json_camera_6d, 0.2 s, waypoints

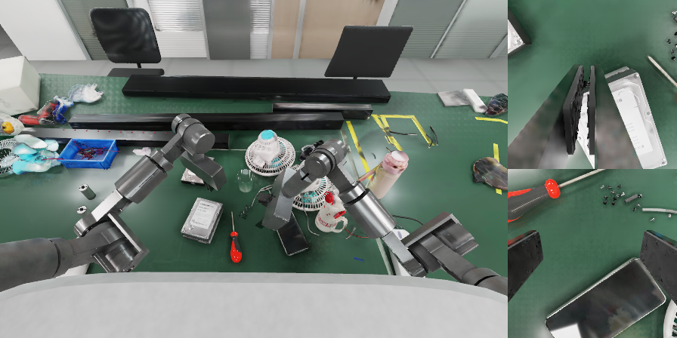R 31 149 796, -36 50 79, 28 -75 60, 74. L -156 65 870, 7 56 83, 78 49 -40, 4. Base. Head 0 52. Camera 821, 1 -63 -77
{"right": {"position": [0.031, 0.149, 0.796], "rotation": [-0.891, -0.434, -0.132, 0.277, -0.751, 0.600], "gripper": 0.074}, "left": {"position": [-0.156, 0.065, 0.870], "rotation": [0.627, -0.670, 0.398, 0.776, 0.491, -0.395], "gripper": 0.004}, "base": [0.000, 0.000, 0.000], "head": [0.001, 0.908]}

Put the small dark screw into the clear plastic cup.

{"right": {"position": [0.031, 0.149, 0.796], "rotation": [-0.891, -0.435, -0.132, 0.278, -0.750, 0.600], "gripper": 0.072}, "left": {"position": [-0.114, 0.048, 0.885], "rotation": [0.663, -0.663, 0.347, 0.743, 0.524, -0.417], "gripper": 0.000}, "base": [0.000, 0.000, 0.000], "head": [0.000, 0.907]}
